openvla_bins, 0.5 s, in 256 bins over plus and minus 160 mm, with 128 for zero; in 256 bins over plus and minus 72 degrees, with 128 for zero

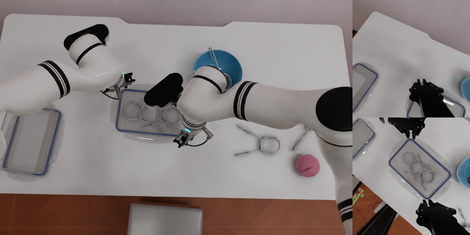R 31 60 784, -4 33 94, 76 -61 24, 13. L -158 -90 813, -4 4 100, 92 -38 6, 15. Camera 846, 3 -25 -97

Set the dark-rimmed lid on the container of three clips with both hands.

173 160 122 128 128 128 52 173 160 121 128 128 128 57
